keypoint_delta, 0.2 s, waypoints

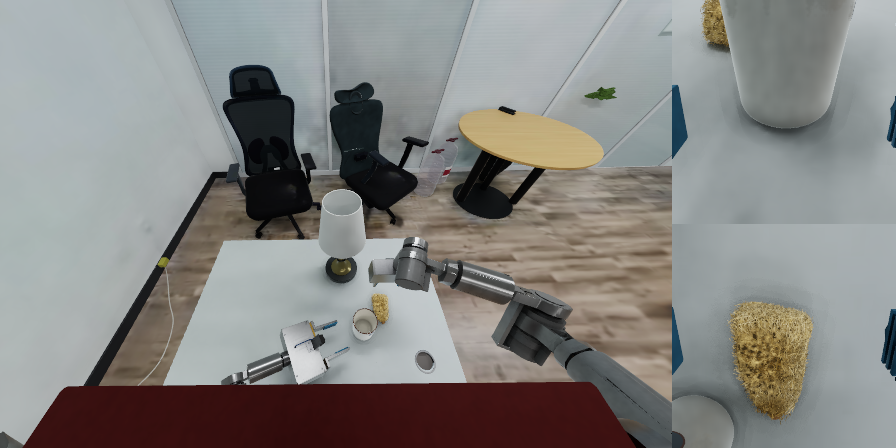R 165 671 334, -1 98 21, 100 1 1, 74. L 2 731 183, 85 34 40, 43 0 -90, 74. Base. Camera 798, -1 75 67, 100 1 0

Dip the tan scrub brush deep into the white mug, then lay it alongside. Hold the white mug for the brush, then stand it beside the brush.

done
